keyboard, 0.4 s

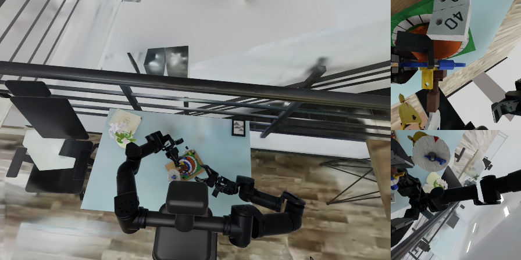R 35 1130 178, -89 6 45, 33 -59 73, 79. L -91 1308 256, 51 38 -77, -44 -66 -61, 6. Camera 1427, 2 93 37, 100 -2 0

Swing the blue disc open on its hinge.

L> a1 f1 z14
